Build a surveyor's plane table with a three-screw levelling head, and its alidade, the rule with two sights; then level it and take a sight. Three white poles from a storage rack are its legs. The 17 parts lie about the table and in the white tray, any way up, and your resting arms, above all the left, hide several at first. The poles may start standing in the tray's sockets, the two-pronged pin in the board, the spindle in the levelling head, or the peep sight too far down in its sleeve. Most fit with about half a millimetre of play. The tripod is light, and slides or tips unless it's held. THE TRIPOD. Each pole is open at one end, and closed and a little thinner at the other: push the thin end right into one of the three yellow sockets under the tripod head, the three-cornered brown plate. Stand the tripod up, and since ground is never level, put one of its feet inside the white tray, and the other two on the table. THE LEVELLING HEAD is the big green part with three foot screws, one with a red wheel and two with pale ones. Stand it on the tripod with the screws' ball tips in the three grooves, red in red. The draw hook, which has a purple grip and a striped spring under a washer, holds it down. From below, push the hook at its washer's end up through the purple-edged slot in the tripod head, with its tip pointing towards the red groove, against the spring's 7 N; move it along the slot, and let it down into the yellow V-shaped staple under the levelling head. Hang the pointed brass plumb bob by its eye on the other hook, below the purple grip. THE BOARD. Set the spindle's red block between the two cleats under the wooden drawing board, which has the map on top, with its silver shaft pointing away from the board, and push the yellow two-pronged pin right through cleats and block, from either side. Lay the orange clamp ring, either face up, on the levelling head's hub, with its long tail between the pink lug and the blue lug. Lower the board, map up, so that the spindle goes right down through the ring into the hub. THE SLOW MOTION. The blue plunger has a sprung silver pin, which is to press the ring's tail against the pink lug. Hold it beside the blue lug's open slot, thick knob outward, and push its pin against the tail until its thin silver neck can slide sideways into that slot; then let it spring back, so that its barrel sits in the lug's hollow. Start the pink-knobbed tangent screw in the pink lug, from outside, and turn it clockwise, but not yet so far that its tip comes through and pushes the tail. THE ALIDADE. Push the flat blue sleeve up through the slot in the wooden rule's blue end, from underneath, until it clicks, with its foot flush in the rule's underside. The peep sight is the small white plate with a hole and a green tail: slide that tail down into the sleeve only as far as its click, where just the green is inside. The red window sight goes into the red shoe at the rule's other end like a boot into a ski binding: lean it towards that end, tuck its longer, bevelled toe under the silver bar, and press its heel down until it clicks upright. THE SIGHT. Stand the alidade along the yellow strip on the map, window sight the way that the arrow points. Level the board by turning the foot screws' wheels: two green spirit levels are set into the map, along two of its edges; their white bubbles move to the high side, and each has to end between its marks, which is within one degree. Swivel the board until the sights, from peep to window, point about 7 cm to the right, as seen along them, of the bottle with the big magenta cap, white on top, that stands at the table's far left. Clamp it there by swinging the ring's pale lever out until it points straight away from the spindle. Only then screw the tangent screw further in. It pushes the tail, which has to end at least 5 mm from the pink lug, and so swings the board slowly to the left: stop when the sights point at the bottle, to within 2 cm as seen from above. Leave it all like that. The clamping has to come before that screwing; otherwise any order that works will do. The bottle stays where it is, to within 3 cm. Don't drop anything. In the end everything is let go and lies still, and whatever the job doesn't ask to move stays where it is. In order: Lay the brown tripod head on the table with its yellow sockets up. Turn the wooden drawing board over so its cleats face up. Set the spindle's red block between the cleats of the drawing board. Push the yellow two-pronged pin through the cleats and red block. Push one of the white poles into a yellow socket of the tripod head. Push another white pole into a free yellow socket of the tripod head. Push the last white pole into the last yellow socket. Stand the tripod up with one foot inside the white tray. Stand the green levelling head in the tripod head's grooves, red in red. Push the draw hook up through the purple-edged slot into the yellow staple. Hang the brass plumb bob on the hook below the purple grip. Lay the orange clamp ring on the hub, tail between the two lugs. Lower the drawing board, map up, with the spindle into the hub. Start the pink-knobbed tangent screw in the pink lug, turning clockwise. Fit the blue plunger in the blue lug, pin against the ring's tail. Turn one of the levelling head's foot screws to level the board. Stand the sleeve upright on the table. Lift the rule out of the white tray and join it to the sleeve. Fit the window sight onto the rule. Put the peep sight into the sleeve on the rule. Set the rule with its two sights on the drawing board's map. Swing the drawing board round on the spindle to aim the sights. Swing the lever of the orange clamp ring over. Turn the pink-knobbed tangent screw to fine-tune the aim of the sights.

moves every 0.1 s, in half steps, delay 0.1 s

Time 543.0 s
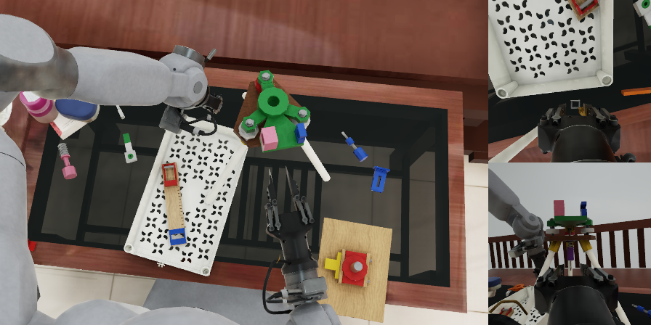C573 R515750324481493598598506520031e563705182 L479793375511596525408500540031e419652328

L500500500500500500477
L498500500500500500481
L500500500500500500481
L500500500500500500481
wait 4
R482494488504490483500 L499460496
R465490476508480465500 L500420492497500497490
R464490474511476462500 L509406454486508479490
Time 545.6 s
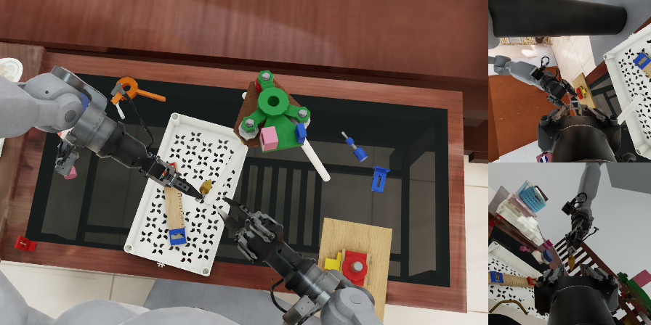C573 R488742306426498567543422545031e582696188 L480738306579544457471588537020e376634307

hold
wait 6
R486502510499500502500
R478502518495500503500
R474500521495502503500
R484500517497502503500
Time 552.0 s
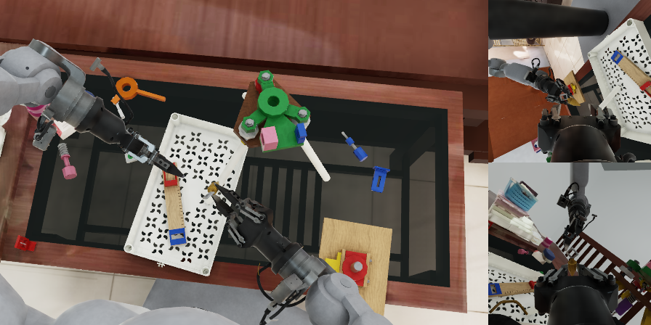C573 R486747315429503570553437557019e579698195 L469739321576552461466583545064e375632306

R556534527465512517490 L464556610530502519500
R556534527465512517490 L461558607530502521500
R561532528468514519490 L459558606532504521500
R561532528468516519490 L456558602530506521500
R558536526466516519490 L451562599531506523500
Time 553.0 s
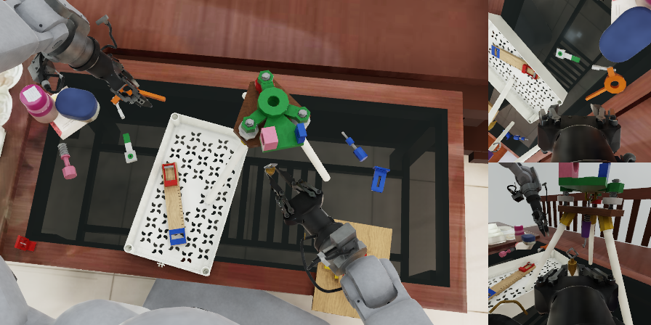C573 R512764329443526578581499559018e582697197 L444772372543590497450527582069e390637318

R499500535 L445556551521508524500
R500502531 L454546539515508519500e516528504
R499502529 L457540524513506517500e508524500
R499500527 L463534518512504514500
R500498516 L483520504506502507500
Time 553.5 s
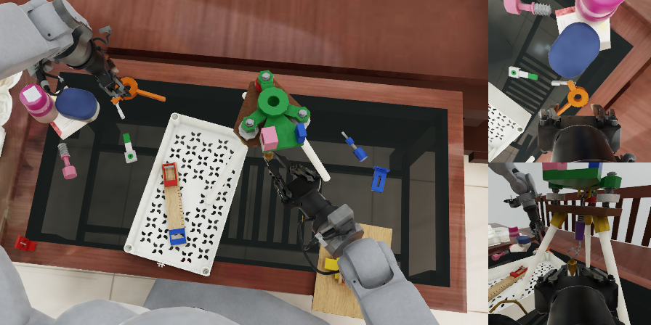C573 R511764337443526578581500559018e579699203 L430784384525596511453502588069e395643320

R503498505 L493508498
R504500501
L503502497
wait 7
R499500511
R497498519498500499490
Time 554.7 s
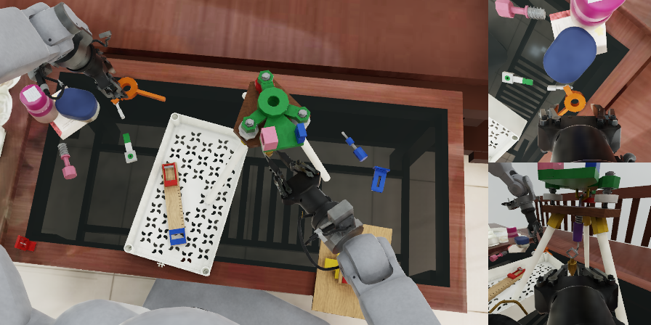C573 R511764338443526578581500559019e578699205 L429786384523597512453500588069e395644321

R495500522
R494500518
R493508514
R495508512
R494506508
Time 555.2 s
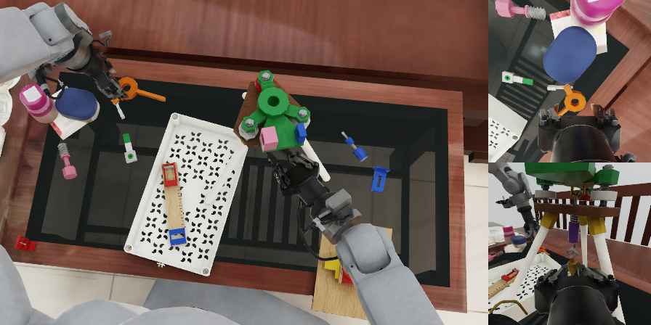C573 R511765343444527578581500559019e577700209 L429786384523597512453500588069e395644321

R495508505
R493510504
R494512501
R496514499
R496508499
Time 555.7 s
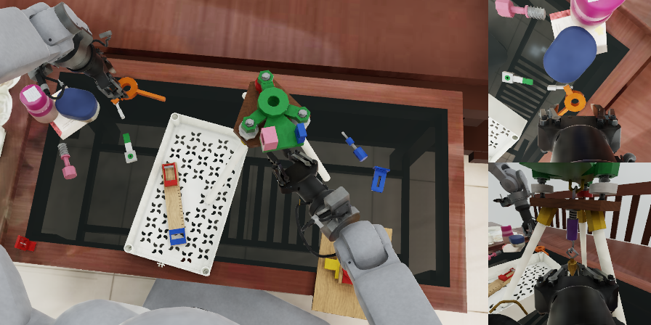C573 R510767344444527578581500558019e575701211 L429786384523597512453500588069e395644321

R495506497
R495504497
R495504497
R497504497
R497504497
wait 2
R498500499500500500518
R498500499500500500518
R498500499500500500515
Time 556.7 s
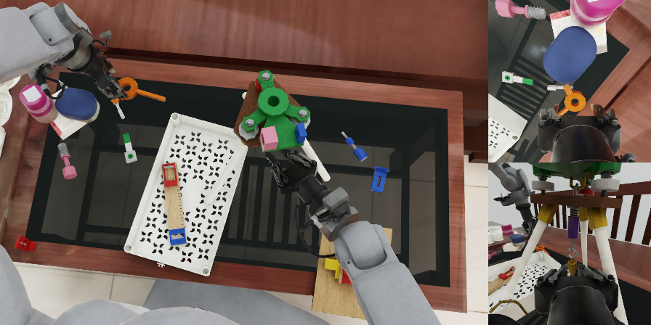C573 R510768344443527578581500559026e575701211 L429786384523597512453500588069e395644321

R500500500500500500505
hold
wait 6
L505512503
L508524506
L506524507
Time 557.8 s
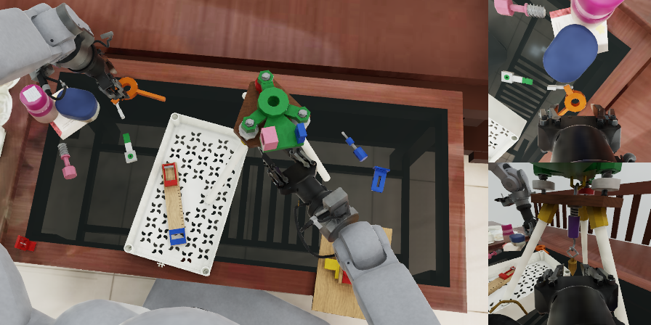C573 R510768344444527578581500559035e575701211 L430787385523597512453500588069e396645321

L500520508
L500510506
L501508504
L499510504
L501514504
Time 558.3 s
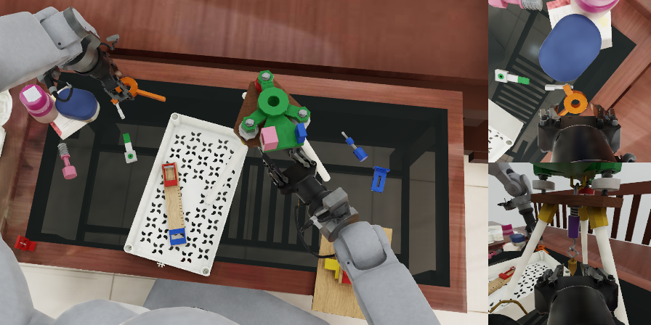C573 R510768344444527578581500559035e575701211 L431792385523597512453500588069e400649322

L501514504
L501512504
L499506502
L497500503
L497498503
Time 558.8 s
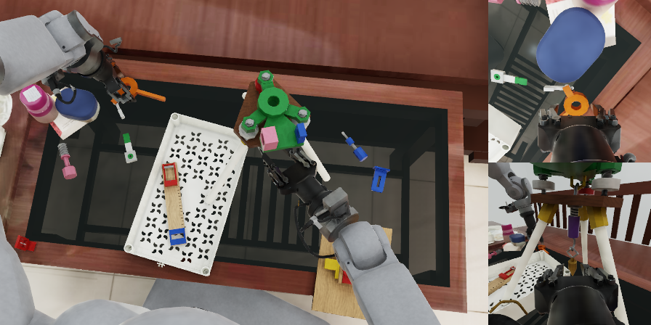C573 R510768344444527578581500559035e575701211 L431794386523597512453500588069e402651322

L497498503
L497498503
L499498502
L499500502
hold
L498500500500498500460
L500500500500498500460
L500500498500500500460
L500500498500500500460
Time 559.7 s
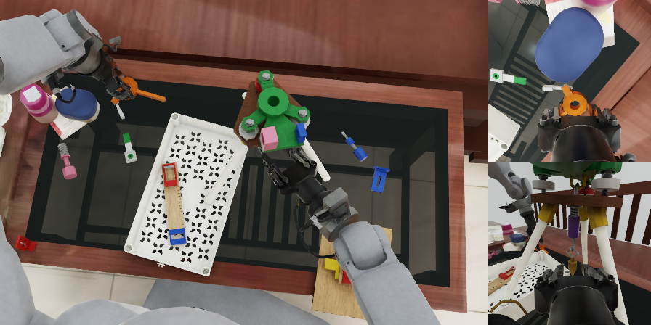C573 R510768344444527578581500559035e575701211 L431794386523597512452500588054e402651322

L500500500500500500460
L500500500500500500460
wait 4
R520488472 L500460500
R541478444 L502418500
R554478430 L524384498500508500490
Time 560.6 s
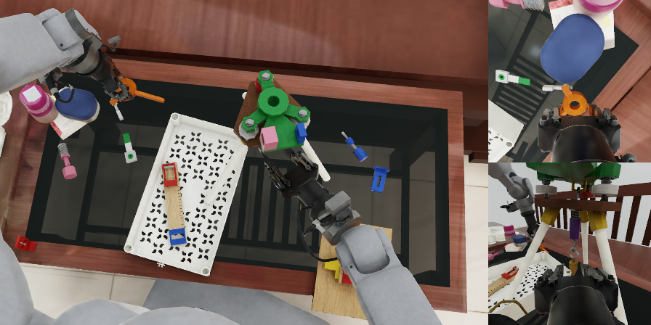C573 R512767340443527578581500559035e577700207 L430789385522597512452500588054e399647321

R545472433 L548374486500516500490
R527468419496508509500 L571372478500522500490
R514468401492516518500 L572376473500524500490
R497478383490522527500 L579380469500526500490
R498484381488528534500 L578384467498528500490
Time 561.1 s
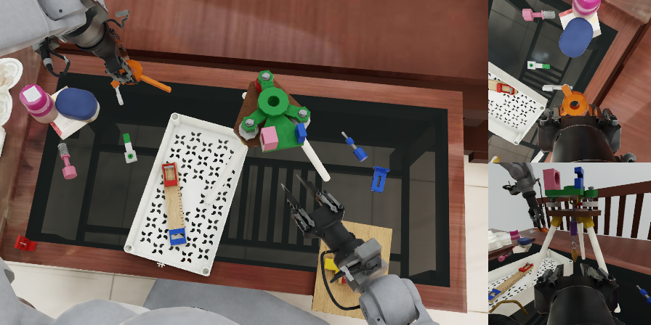C573 R522761318448525582585509551035e586691186 L442759380521598507467500594054e389627318

R504498377486532541500 L584386466498530500490
R512504379486536543500 L583390468500530500490
R522520383487536547500 L590396464500532500490
R525526388490536550500e449486416 L591398462498534500490
R533538395492536548500e434496422 L595404459498538500490e545436515
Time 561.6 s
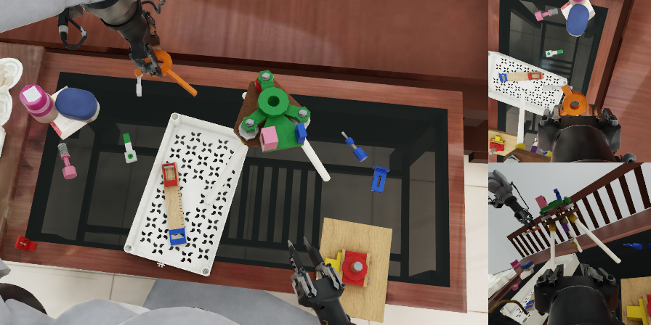C573 R525760288467517593584549521035e582685162 L462732370520598499494502600054e390614318

R536544398492536550500 L595408461500538500490e554432517
R542552407495534551500 L598414456498538500490
R544556412498534550500e407516452 L600420456498540499490
R547562420501532551500e391526460 L608432454497542497490
R556568420501534553500 L611440451497544497490
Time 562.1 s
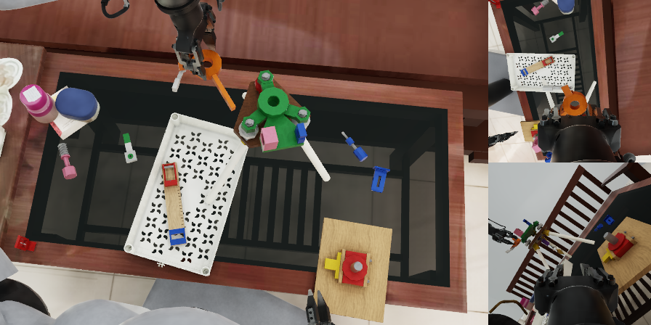C573 R533770265491508599552585498035e563687149 L487711358519598489529506596054e405601323

R564574434504530548500 L614470452499544496490
R556580446508526546500 L616496454499544494490e603490523
R556574467507522535500 L577532464497530497490e580508521
R549568481506518530500 L541550481498514499490
R544558493504514522500 L511552493
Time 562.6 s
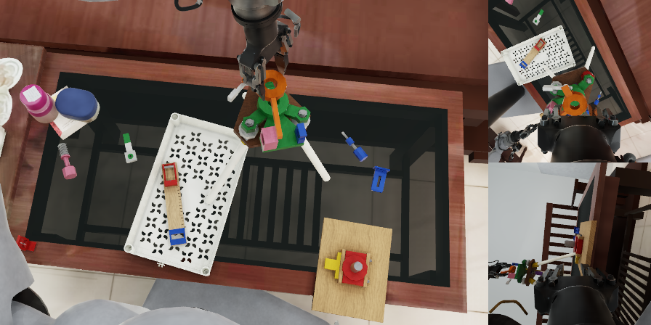C573 R546786252513501599510599498035e545698154 L512709347517597480559506580054e425598328

R537554501502510516500 L501546498
R523532500500504508500 L498524500
R510514498 L498510500
R503504495e492502502
R503504497e490502502
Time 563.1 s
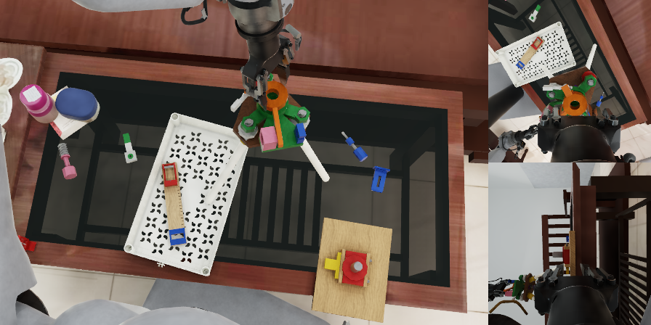C573 R551793253518500598500600500035e541704164 L513716346517596479560506580054e427602330

R503504497
R501504498
hold
hold
hold
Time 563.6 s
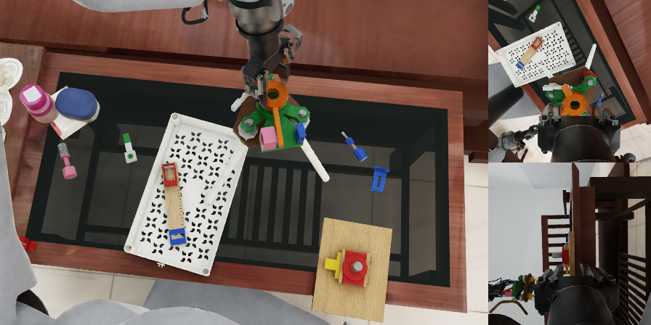C573 R552794252518500598500600500035e540704164 L513716346517596480560506580054e428602330

hold
hold
hold
L500502500501502504490
L500504500503502505490
L502504500504502507490
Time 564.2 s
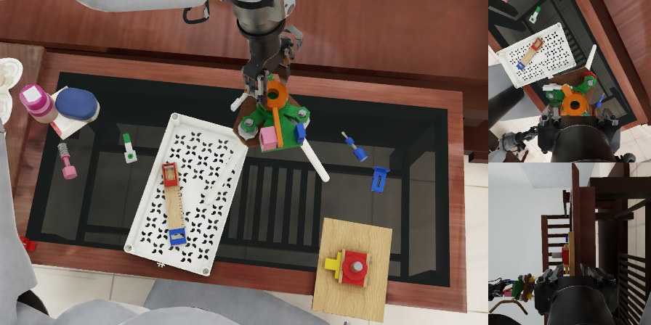C573 R552794252518500598500600500035e540704164 L513717346516597480561507579054e429601330

L502504500504502507490
L502504500
L500504502
L499506502
L498508500
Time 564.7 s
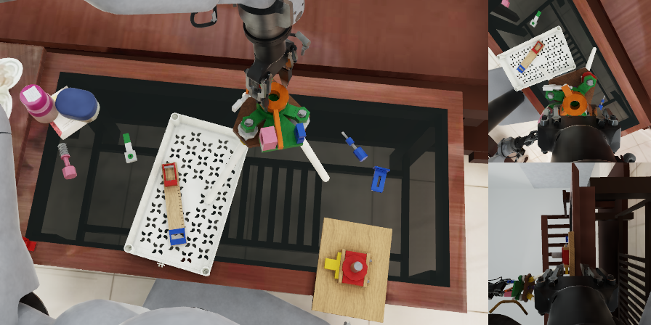C573 R552794252518500598500600500035e540704164 L513718346512598482561507579054e432601330

L500506500
hold
hold
hold
L500500500500500500514
L500500500500500500514
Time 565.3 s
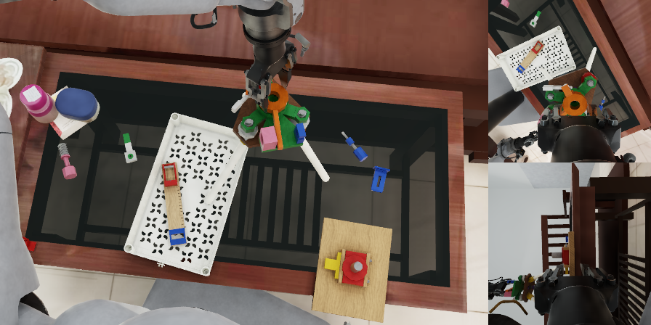C573 R552794252518501598500600500035e540704164 L513719346512598482561507579054e432601330

L500500500500500500512
hold
hold
hold
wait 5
R500500516502502500490
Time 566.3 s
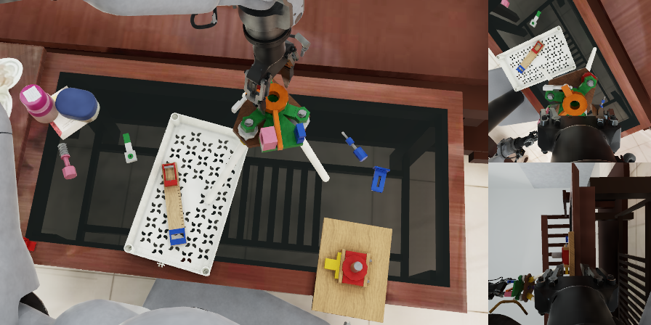C573 R552794252518501598500600500035e540704164 L513719346512598482561507579066e432601330

R502500531502502500490
R503498528502500500493
R505496521
R505498519
R505496521
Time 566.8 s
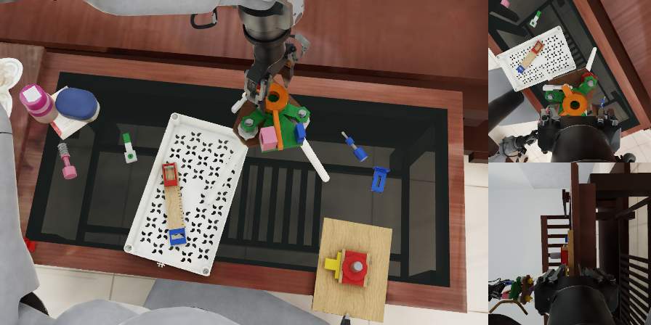C573 R552794257519500598500600500026e539705166 L513719346512598482561507579066e432601330

R504496515
R502496514
R502498516
R505496519
R504498517
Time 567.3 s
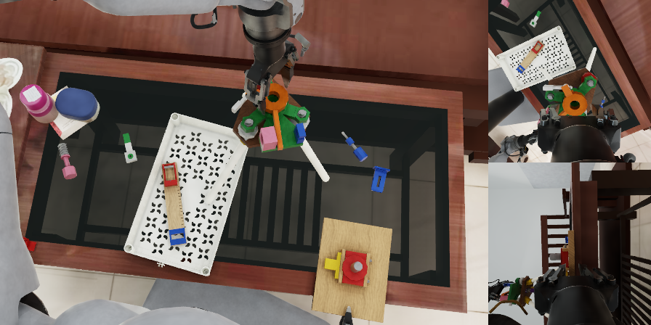C573 R553794261519500598500600500026e540706167 L513719346512598482561507579066e432601330

R501496512
R500498506
hold
hold
R499498502500500500474
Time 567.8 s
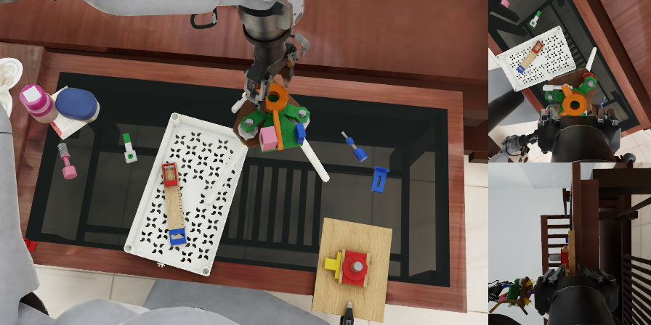C573 R553794262519500598500600500026e540706168 L513719346512598482561507579066e432601330

R499498502500500500474
R500498500500500500485
R500500498500500500489
R500500500500500500489
R500500500500500500489
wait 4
R500470500494500500490 L500484502
R502440501490500501490 L500468502
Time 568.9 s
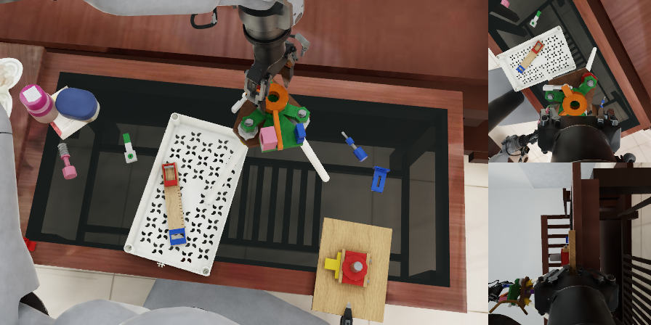C573 R553793263519501598500600499012e542704165 L513718346512598482561507579066e432601330

R515412509478496502490 L503456503
R514420521480496503490 L504472501
R521392534474492503490 L504472501
R526378543457484494490 L497470495502492493500
R541350554453476485490e642356457 L492466494507484486500
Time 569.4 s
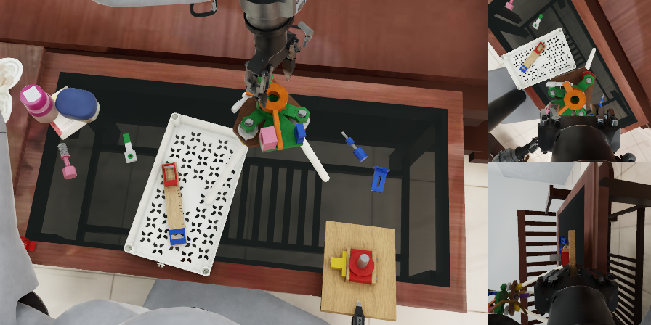C573 R557780263513532594501595468012e558682143 L513711347513598483560506580066e429598328

R535354565458470482490e641372503 L484476486506482482500
R531366564463462478490 L487482481505482480500
R538396558468456471490 L484484477505482480500
R537416556473452468490 L484484477505482480500
R540440550479450466490 L486484477505482480500
